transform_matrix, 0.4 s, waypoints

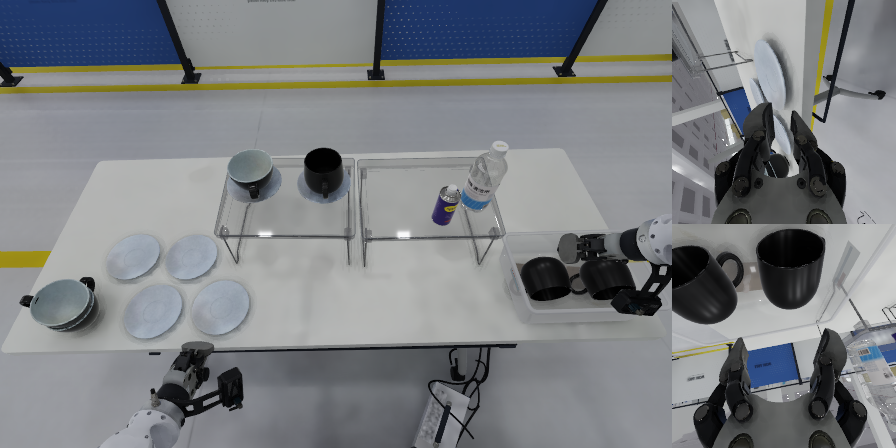R 508 -467 152, 39 12 -91, 5 99 15, 90. L 358 322 43, 84 -10 -53, -53 6 -85, 21. Camera 157 31 780, 57 1 -82, -1 -100 -2
right matrix: -0.918 0.053 0.392 0.508 0.108 0.987 0.118 -0.467 -0.381 0.150 -0.912 0.152; gripper: 0.090
left matrix: -0.114 -0.526 0.843 0.358 -0.993 0.062 -0.096 0.322 -0.002 -0.848 -0.530 0.043; gripper: 0.021

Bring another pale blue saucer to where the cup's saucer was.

right matrix: -0.925 0.000 0.380 0.495 0.001 1.000 0.002 -0.577 -0.380 0.002 -0.925 0.145; gripper: 0.098
left matrix: -0.114 -0.526 0.843 0.358 -0.994 0.061 -0.096 0.322 -0.001 -0.848 -0.529 0.043; gripper: 0.022
